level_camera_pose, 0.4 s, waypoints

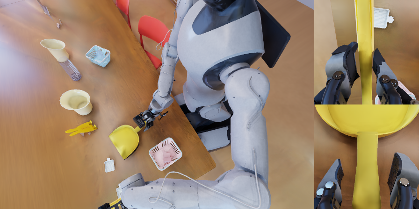R -99 920 289, -54 72 -44, -64 -1 77, 69. L -138 798 -83, -29 94 -16, -46 1 89, 20. Camera 969, 0 90 43, 100 0 0
R475730322446572456436499577069 L465699229471594484454501589020

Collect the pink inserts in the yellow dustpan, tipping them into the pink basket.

R477715331446571455436500576070 L464704249467591477446501584000
